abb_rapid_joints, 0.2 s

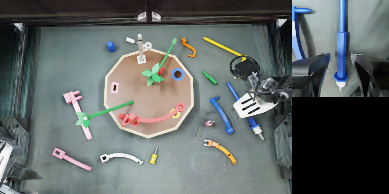R joints -37 -10 56 3 45 26, 113 -297 29, -3 0 -100, 43 -90 -1, 35. L joints -18 -44 46 -3 59 4, -76 248 212, -20 -46 -87, 93 -37 -1, 24. Camera 2 5 718, 22 1 -98, -1 -100 -1
T_ROB_R: MoveAbsJ [-37.1,-10.4,56.2,3.4,44.8,25.7], vmax, fine, tool0;
T_ROB_R: g_MoveTo 35.0;
T_ROB_L: MoveAbsJ [-17.6,-43.9,45.6,-2.6,58.7,4.0], vmax, fine, tool0;
T_ROB_L: g_MoveTo 23.6;

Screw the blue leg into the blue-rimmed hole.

T_ROB_R: MoveAbsJ [-36.8,-9.2,57.5,3.3,43.4,25.5], vmax, fine, tool0;
T_ROB_R: g_MoveTo 36.0;
T_ROB_L: g_MoveTo 24.4;
